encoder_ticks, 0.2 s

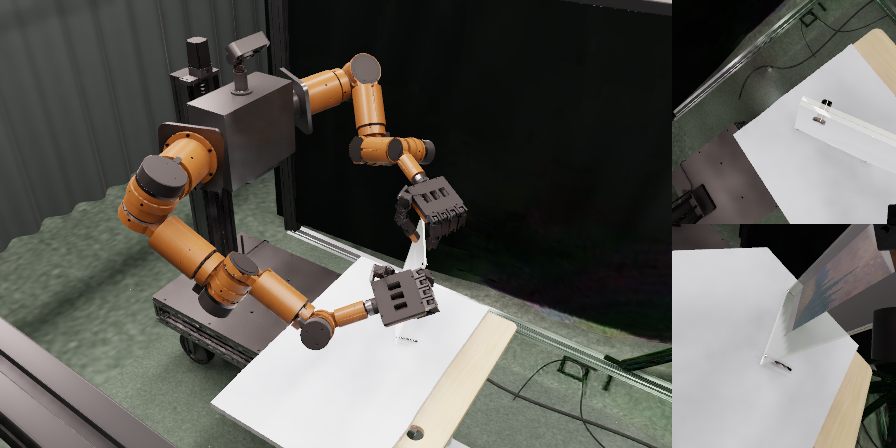R joints 151 -80 -11 0 -102 -58 61, 656 -118 218, -15 75 -65, -98 -18 2, 0, tips -101 -89 131, -90 -100 131, -43 -75 96, -37 -90 43, -19 -109 34. L joints -135 -110 -106 73 0 -39 -156, 609 -8 288, -20 -7 -98, 97 11 -20, 0, tips -108 86 136, -88 98 131, -47 80 95, -37 91 43, -18 109 35. Camera 1210 -1358 1351, -46 68 -56, 83 56 0
3766,1142,1926,2050,891,1390,2742,0,-101,-89,131,-90,-100,131,-43,-75,96,-37,-90,43,-19,-109,34,514,796,843,2881,2053,1609,272,0,-108,86,136,-88,98,131,-47,80,95,-37,91,43,-18,109,35

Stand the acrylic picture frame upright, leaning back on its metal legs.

3771,1155,1944,2092,890,1401,2707,0,-101,-89,132,-89,-100,132,-43,-75,96,-37,-90,43,-19,-110,34,508,793,840,2887,2059,1601,272,0,-108,86,136,-88,99,131,-47,79,95,-37,91,43,-18,109,35
